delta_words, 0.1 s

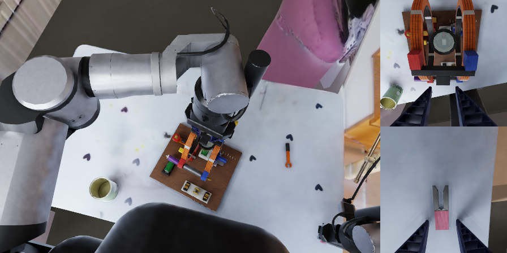R 452 902 -48, 0 100 0, 95 0 -32, 38. L 42 622 219, -2 100 -1, 89 1 -46, 34. Camera 915, 0 93 37, 100 0 0

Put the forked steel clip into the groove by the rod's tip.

R left 1 down 1 away 1 close 38 L up 1 near 2 tipaway 0 open 1
